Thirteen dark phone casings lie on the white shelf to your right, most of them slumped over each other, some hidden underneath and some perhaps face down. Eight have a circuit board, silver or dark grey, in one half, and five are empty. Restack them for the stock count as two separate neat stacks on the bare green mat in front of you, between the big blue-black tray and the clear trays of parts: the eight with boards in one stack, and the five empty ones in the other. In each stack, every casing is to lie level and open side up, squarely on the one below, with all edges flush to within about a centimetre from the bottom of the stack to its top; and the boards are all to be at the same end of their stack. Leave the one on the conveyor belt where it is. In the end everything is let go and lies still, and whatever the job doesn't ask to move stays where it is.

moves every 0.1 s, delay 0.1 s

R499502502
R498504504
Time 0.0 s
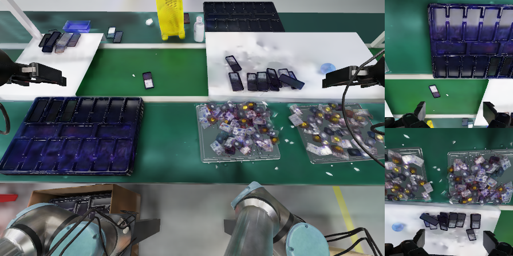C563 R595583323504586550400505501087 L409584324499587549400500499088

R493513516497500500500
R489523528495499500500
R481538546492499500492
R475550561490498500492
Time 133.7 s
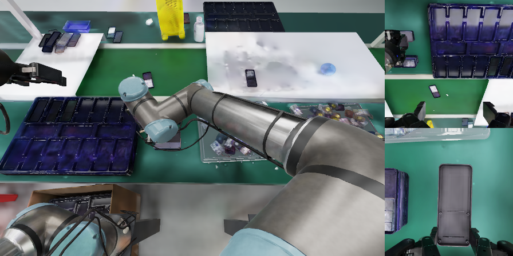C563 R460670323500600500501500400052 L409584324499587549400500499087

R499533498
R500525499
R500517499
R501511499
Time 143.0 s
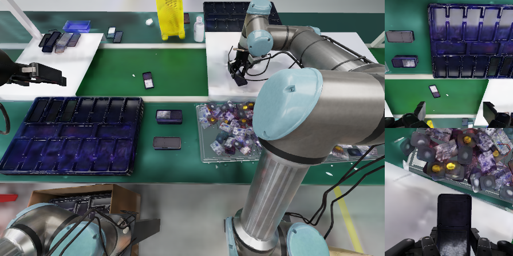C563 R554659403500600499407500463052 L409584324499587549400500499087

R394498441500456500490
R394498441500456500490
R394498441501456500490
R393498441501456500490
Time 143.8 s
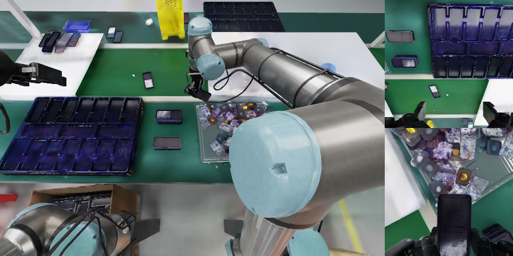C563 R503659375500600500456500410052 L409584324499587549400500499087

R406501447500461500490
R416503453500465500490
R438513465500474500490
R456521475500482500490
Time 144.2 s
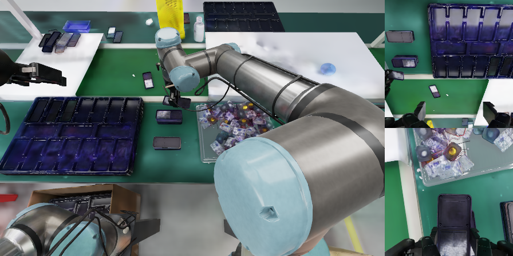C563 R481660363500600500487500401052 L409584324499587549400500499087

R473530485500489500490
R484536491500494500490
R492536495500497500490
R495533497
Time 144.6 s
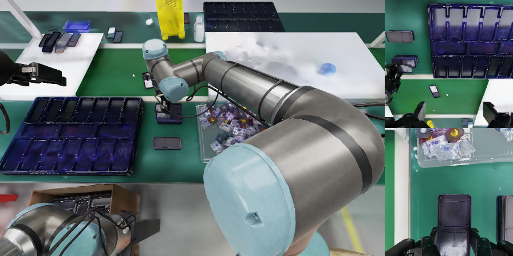C563 R472666358500600500499500400052 L409584324499587549400500499087

R497526498
R498520499
R499513499
R499509499
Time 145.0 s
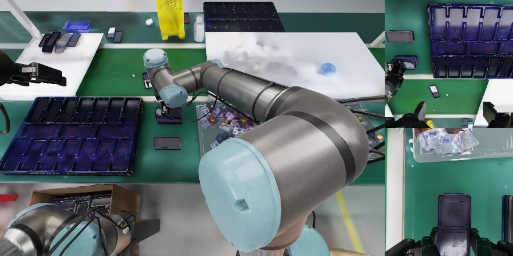C563 R472673358500600500500500400052 L409584324499587549400500499087

R499505499
R499503500
hold
hold
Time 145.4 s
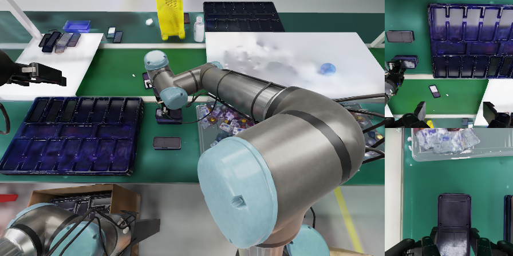C563 R472674358500600500500500400052 L409584324499587549400500499087

hold
hold
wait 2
R500499500500500500514
R500499500500500500514
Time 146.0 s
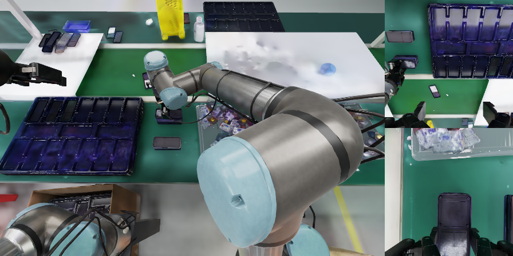C563 R472674358500600500500500400052 L409584324499587549400500499087

R500496500500500500514
R500494500500500500514
R500482499500500500510
R500470500
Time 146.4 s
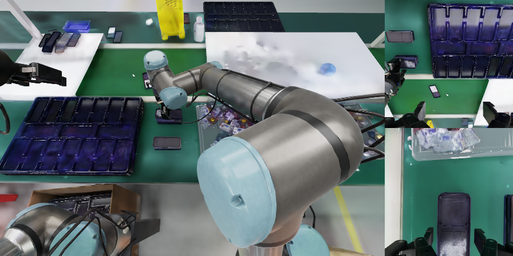C563 R471674358500600500500500400066 L409584324499587549400500499087

R498453500
R495440500
R492437499
R489437499
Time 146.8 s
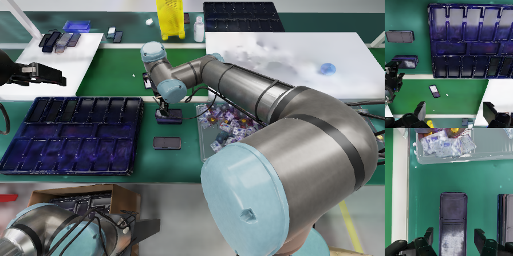C563 R471665358500600500500500400065 L409584324499587549400500499087

R490450499
R492463499
R495477499
R497487499
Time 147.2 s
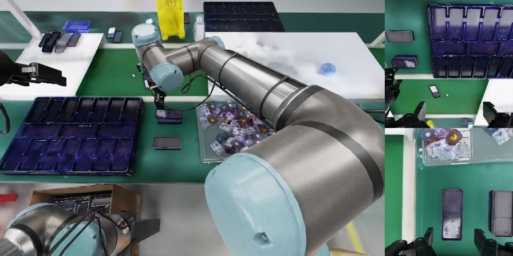C563 R469652358500600500500500400065 L409584324499587549400500499087

R499493500
R499496500
R500497500
hold
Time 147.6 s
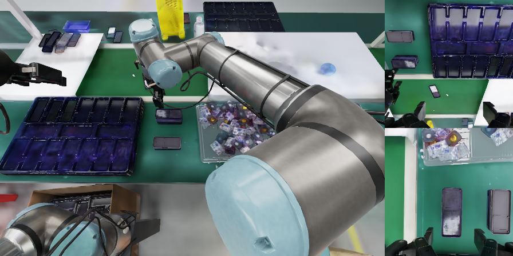C563 R468650358500600500500500400065 L409584324499587549400500499087

hold
hold
hold
hold
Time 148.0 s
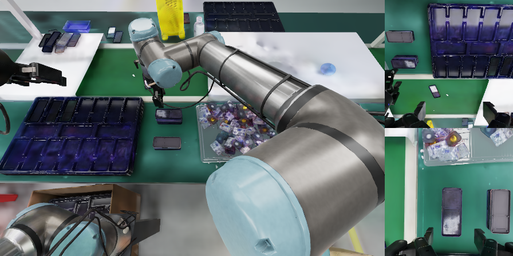C563 R468649357500600500500500400065 L409584324499587549400500499087

hold
hold
hold
hold
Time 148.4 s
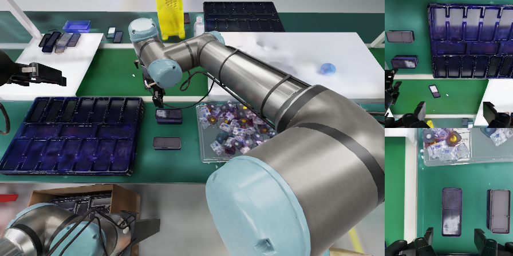C563 R468649357500600500500500400065 L409584324499587549400500499087

hold
hold
hold
hold
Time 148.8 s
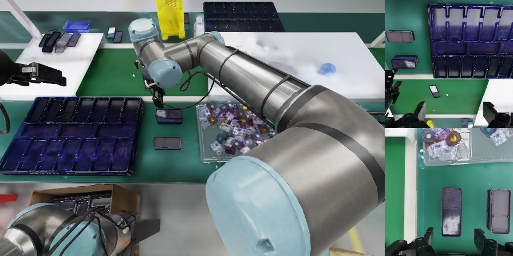C563 R468649357500600500500500400065 L409584324499587549400500499087

hold
hold
hold
hold
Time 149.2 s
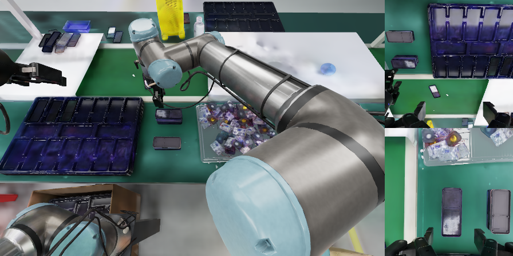C563 R468649357500600500500500400065 L409584324499587549400500499087

done
